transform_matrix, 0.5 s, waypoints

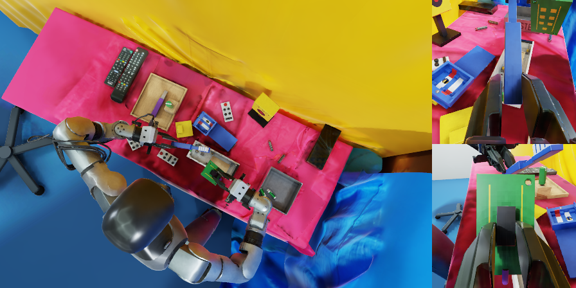R 215 -54 120, -9 98 -15, 100 8 -3, 16. L 209 120 121, 41 -87 -27, -91 -43 0, 16. Camera 184 -74 1131, 11 8 -99, 62 -78 0
right matrix: 0.019 0.996 -0.088 0.215 0.151 0.085 0.985 -0.054 0.988 -0.032 -0.149 0.120; gripper: 0.016
left matrix: 0.118 -0.905 0.409 0.209 -0.245 -0.425 -0.871 0.120 0.962 0.003 -0.272 0.121; gripper: 0.016

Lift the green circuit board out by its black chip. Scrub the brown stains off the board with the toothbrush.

right matrix: 0.016 0.996 -0.091 0.219 0.068 0.090 0.994 -0.053 0.998 -0.022 -0.066 0.129; gripper: 0.000
left matrix: 0.089 -0.888 0.451 0.216 -0.174 -0.459 -0.871 0.128 0.981 -0.001 -0.196 0.137; gripper: 0.000
